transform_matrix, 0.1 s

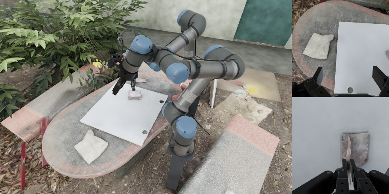R 455 34 134, 0 0 -100, 36 -93 0, 8. L 377 365 415, 47 -2 -88, 1 -100 3, 88. Camera -5 951 982, 27 -69 -67, -93 -36 0
right matrix: 0.932 0.362 0.003 0.455 0.362 -0.932 0.002 0.034 0.003 -0.001 -1.000 0.134; gripper: 0.008
left matrix: 0.885 0.014 0.466 0.377 0.025 -1.000 -0.017 0.365 0.465 0.026 -0.885 0.415; gripper: 0.088

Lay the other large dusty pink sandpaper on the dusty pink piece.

right matrix: 0.932 0.361 0.004 0.461 0.361 -0.932 0.003 0.020 0.005 -0.002 -1.000 0.129; gripper: 0.000
